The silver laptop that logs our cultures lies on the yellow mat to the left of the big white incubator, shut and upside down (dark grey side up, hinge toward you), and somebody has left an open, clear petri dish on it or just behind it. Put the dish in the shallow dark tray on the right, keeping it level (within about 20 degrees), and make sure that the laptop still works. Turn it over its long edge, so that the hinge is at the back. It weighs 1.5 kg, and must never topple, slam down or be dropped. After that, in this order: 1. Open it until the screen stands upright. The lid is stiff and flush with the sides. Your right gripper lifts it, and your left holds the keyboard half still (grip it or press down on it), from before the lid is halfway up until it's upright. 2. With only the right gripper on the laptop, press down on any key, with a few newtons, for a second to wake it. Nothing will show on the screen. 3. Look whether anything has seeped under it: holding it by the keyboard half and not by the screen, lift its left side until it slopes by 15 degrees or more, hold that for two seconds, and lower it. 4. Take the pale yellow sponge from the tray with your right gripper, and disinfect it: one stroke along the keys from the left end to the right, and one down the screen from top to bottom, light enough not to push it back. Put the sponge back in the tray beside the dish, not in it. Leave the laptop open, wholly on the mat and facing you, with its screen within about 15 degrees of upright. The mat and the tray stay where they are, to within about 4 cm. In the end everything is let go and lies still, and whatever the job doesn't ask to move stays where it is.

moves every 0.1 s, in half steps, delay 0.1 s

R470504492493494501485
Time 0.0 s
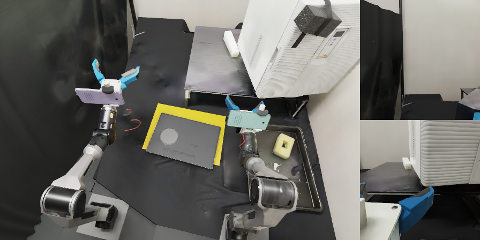C558 R573690403516502599599495484135 L439652421510473596599500489135

R441510484487488500485
R419512478482482500492
R437502483488486501500
R438500481488486501500
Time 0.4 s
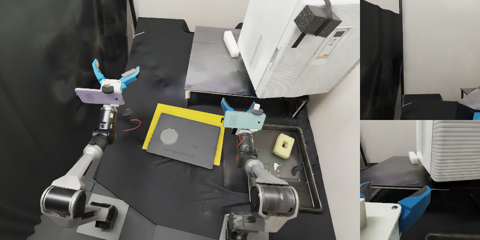C558 R565693401510510599599495491120 L439652421510473596599500489135

R428502478487484500500
R415502474485480499500
R438498481489484499500
R437494483489484499500
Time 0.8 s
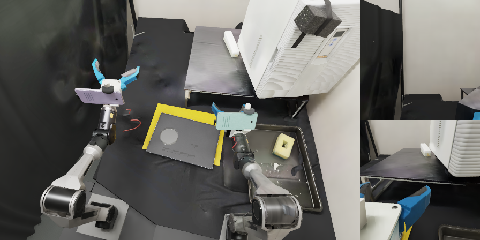C558 R554696397501520598600496500120 L439652421510473596599500489135

R428492483487482498500
R412492479486478497500
R435490483490484497500
R437492483490484497500
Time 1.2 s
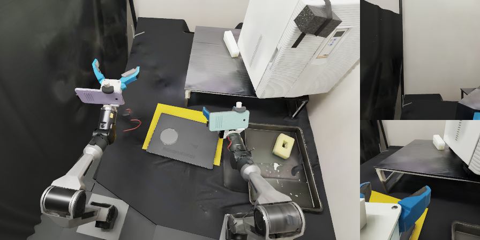C558 R543698393491528595599495510120 L439652421510473596599500489135

R429492481487482498500
R416494476485478499500
R410494474483478498500
R410496474482478496500
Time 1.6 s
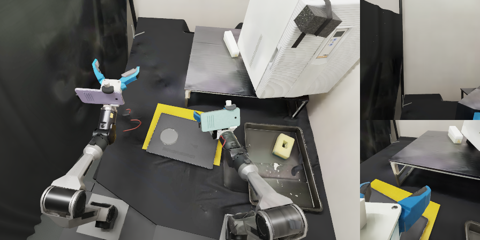C558 R532700390482537591598496521120 L439652421510473596599500489135

R412496475483476494500
R414496476481476493500
R413502473478478494500
R417510475478478494500
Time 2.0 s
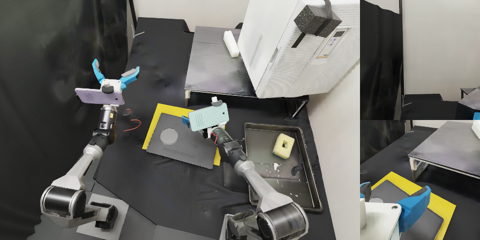C558 R518699386472547584594495534120 L439652421510473596599500489135

R418514473477478493500
R416516472478478491500
R418512473480478490500
R418512471478478489500
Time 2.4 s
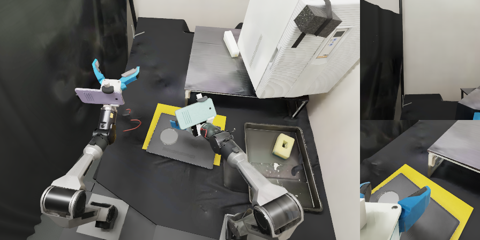C558 R504702382465558573589497545120 L439652421510473596599500489135

R418514471478478489500
R425514472479480488500
R447524463485482490500
R469532458488486492500
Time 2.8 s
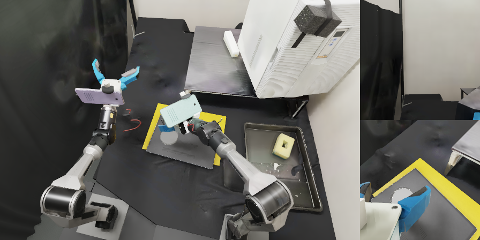C558 R491704378460568562583499555120 L439652421510473596599500489135

R485534459490488493500
R491528469493492496500
R498526472495494497500
R503522475
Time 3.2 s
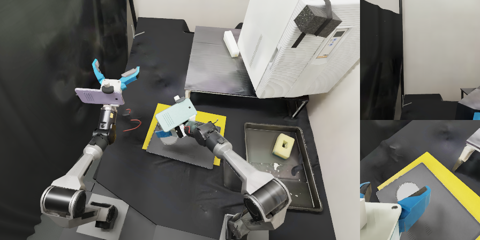C558 R489708373459572556580499560120 L439652421510473596599500489135

R505516480
R503504486
R503494490
R502492492505500503500
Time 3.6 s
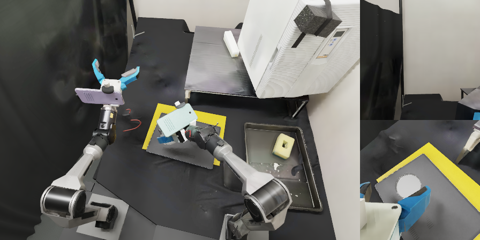C558 R491714369460575553580499560120 L439652421510473596599500489135

R503492490505500503500
R502492492
R500490496
R497486501
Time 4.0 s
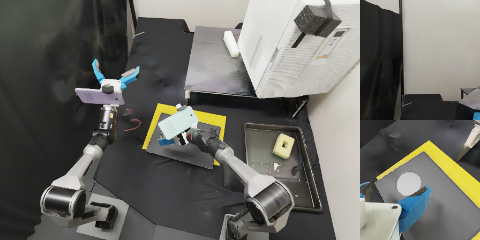C558 R492715367460574554580499560120 L439652421510473596599500489135

R495484502
R495484502
R496484500
R496484500
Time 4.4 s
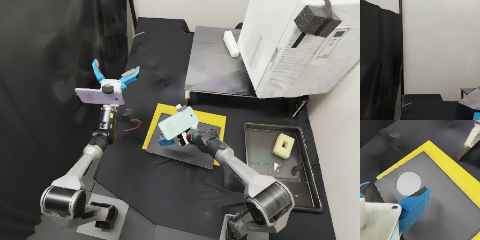C558 R492715367460574554580499560120 L439652421510473596599500489135

R497486501
R499492502
hold
hold
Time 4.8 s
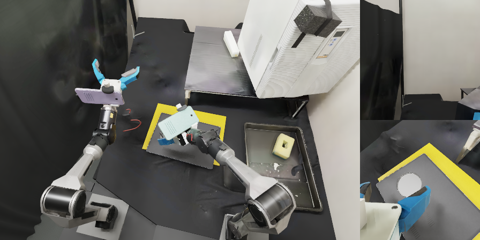C558 R492713368459573555580499560120 L439652421510473596599500489135

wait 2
R489516522493500496500
R478532545487502491500
R473542551483502489500
R479558543482502487500
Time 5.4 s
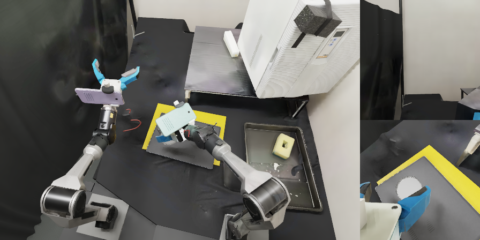C558 R489714372460574554580499560120 L439652421510473596599500489135

R486564533484502488500
R492558525485502490500
R496554513490502493500
R500548504493500496500
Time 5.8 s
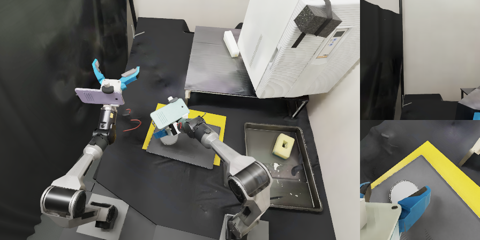C558 R486722378464579549580499560120 L439652421510473596599500489135

R502542501495500497500
R501538503
R500534500
R501532498
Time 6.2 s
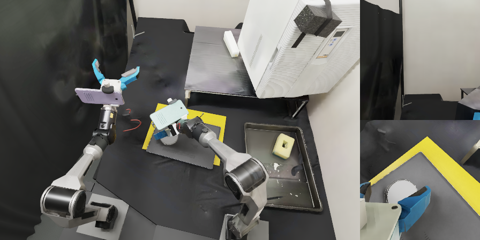C558 R486726379465580548580499560120 L439652421510473596599500489135

R499532497
R499534497
R499534497
R499528497
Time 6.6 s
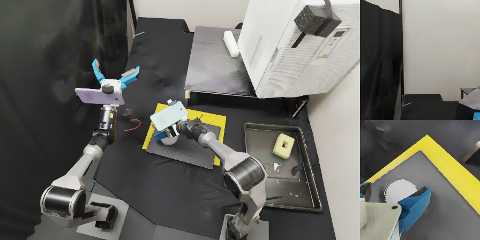C558 R486729379465580548580499560120 L439652421510473596599500489135

R501522498
R501518498
R499516497
R500516496
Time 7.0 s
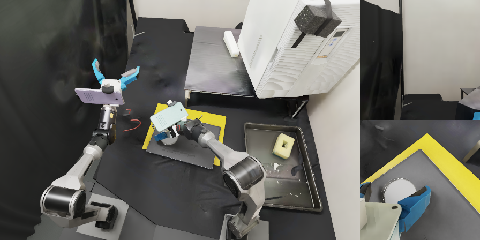C558 R486730379465580548580499560120 L439652421510473596599500489135

R502516496
R502514496
R501510498
R501504498
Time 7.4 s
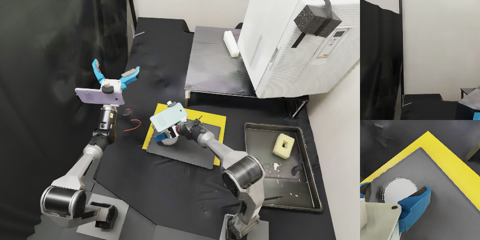C558 R485731379465581547580499560120 L439652421510473596599500489135

hold
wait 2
R502500501500500500495
R502500501500500500495
R502500501500500500492
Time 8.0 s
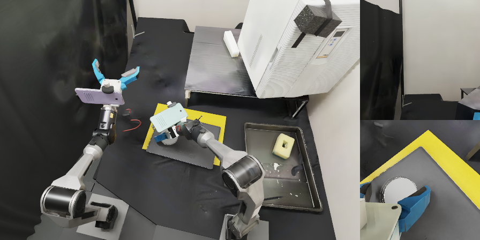C558 R485732379466581547580499560117 L439652421510473596599500489135

R502500501500500500492
R502500501500500500492
R502500501500500500492
R500500500500502500492
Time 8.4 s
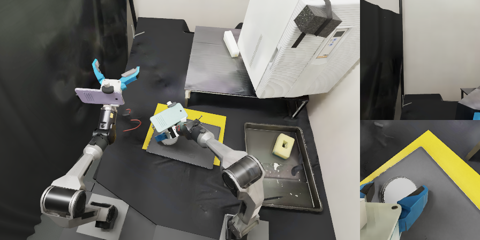C558 R485732379465581547580499560105 L439652421510473596599500489135

R500500500500502500492
R500500500500500500492
R500500500500500500492
R500500500501500498492
